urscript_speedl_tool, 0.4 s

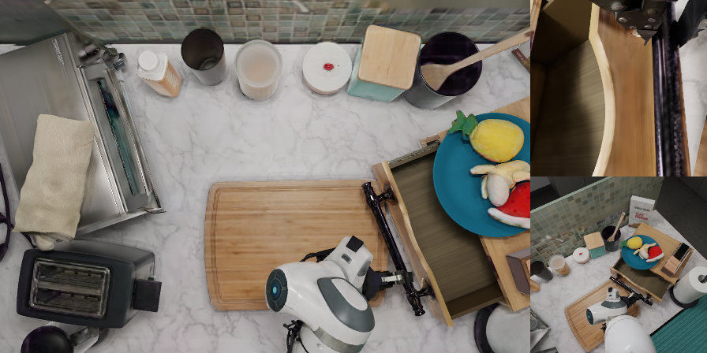R 297 986 -177, 74 67 -4, -65 71 -27, 20. Camera 1070, -1 100 5, 100 1 0

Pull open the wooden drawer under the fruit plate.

speedl(in_tool([0.030, 0.102, -0.096, 0.00, 0.00, 0.00]), a=5)
rq_move(255)
